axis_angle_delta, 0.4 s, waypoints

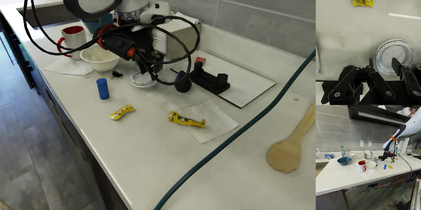R 541 -106 55, 23 -3 -97, 26 96 3, 42. Camera 69 -422 387, 67 40 -63, 51 -86 -1

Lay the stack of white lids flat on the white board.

position: 0.6 -0.8 -2.3; rotation: -0.90 -0.31 0.30 1.9; gripper: 4.2
